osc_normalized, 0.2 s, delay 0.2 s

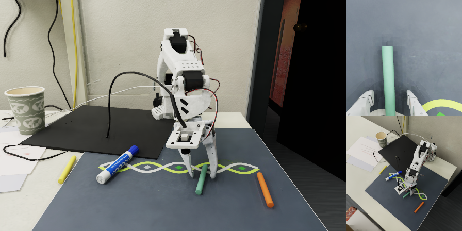R 269 114 17, 32 15 -94, -7 -98 -18, 27. Camera 654 133 264, -92 -17 -35, -19 98 1

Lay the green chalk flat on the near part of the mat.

[0.008, 0.017, 0.004, 0.006, -0.016, 0.015, 0.98]
